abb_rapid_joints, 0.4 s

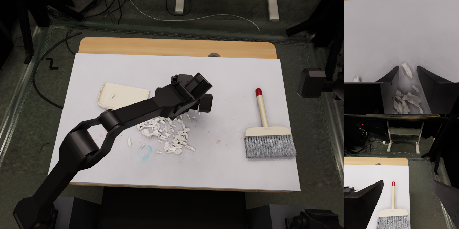R joints 0 69 74 -44 -1 -1, 352 -366 294, 78 2 -63, 3 -100 1, 86. L joints -50 142 113 -33 -21 -38, 418 -35 15, 56 -11 -82, -13 -99 5, 32. Camera -1 -1 814, 40 1 -91, 4 -100 0
T_ROB_R: MoveAbsJ [0.4,69.4,73.9,-43.8,-0.6,-1.1], vmax, fine, tool0;
T_ROB_R: g_MoveTo 86.0;
T_ROB_L: MoveAbsJ [-50.3,141.7,112.9,-33.0,-20.9,-38.3], vmax, fine, tool0;
T_ROB_L: g_MoveTo 31.9;

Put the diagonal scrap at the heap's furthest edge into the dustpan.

T_ROB_L: MoveAbsJ [-50.2,142.4,113.9,-34.2,-21.0,-38.4], vmax, fine, tool0;
T_ROB_L: g_MoveTo 0.0;
